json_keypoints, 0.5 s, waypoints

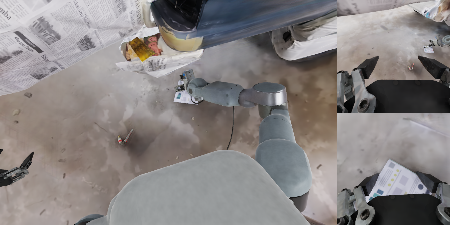R 536 -226 1, 43 2 -90, 5 -100 1, 101. L 297 457 523, 74 -31 -59, -38 -93 0, 101. Camera 109 8 1191, 23 -7 -97, -30 -95 0
{"right": {"points": [483.6, -228.4, 109.5, 532.6, -165.9, 1.0, 538.4, -287.1, 1.6]}, "left": {"points": [207.6, 494.0, 594.8, 273.9, 401.1, 523.6, 319.8, 513.5, 523.3]}}

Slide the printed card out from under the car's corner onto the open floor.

{"right": {"points": [447.1, -214.9, 106.8, 496.9, -151.9, -1.1, 503.2, -273.1, -0.7]}}
